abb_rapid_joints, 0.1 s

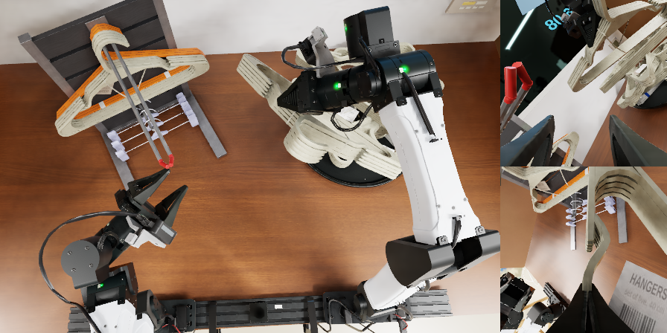R joints 12 102 117 -74 -42 11, 368 -61 347, 24 73 -64, 30 -68 -67, 4. L joints 13 35 13 39 60 34, 234 150 301, 66 -74 15, -42 -52 -74, 47. Camera 24 13 900, 36 -1 -93, -5 -100 -1
T_ROB_R: MoveAbsJ [11.9,102.0,116.8,-74.0,-42.0,11.4], vmax, fine, tool0;
T_ROB_R: g_MoveTo 3.5;
T_ROB_L: MoveAbsJ [12.9,35.3,13.4,38.7,59.5,34.2], vmax, fine, tool0;
T_ROB_L: g_MoveTo 47.1;

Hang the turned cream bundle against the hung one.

T_ROB_R: MoveAbsJ [15.4,96.8,113.0,-69.4,-47.1,22.6], vmax, fine, tool0;
T_ROB_R: g_MoveTo 0.0;
T_ROB_L: MoveAbsJ [6.1,39.7,10.6,44.8,54.0,43.5], vmax, fine, tool0;
T_ROB_L: g_MoveTo 46.3;
